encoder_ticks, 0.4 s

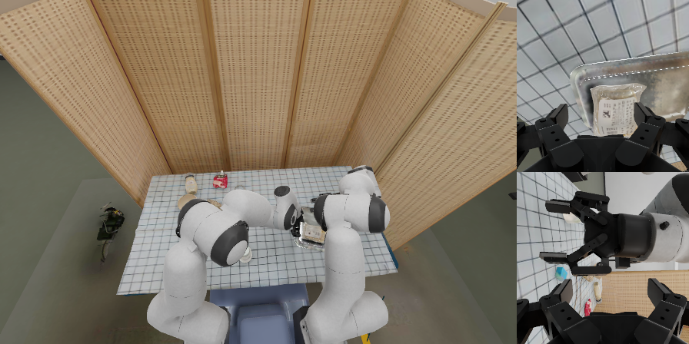R joints 12 39 -45 -111 70 59 69, 477 -246 208, -14 98 -16, 2 17 99, 85. L joints -16 23 -28 -126 -24 156 -136, 402 -196 109, -9 -38 -92, 94 -33 4, 76. Camera -69 43 1153, 63 -2 -78, -1 -100 1
2185,2497,1539,780,2848,2721,2838,85,1867,2312,1725,613,1776,3822,503,76

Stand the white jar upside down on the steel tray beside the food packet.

2185,2495,1603,781,2858,2682,2825,85,1898,2209,1727,507,1796,3783,580,76
